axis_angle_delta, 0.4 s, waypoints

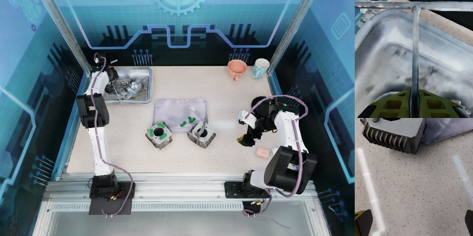R 233 -283 145, 18 55 -82, 94 -33 -2, 92. L 621 404 88, 59 26 -76, 44 -89 5, 7. Camera -169 2 960, 50 1 -86, 0 -100 -1

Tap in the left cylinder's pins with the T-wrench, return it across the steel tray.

right position: 0.1 -0.1 0.1; rotation: -0.76 -0.65 -0.09 0.4; gripper: 9.3
left position: -0.3 0.4 -3.4; rotation: 0.01 0.71 0.70 2.2; gripper: 0.0
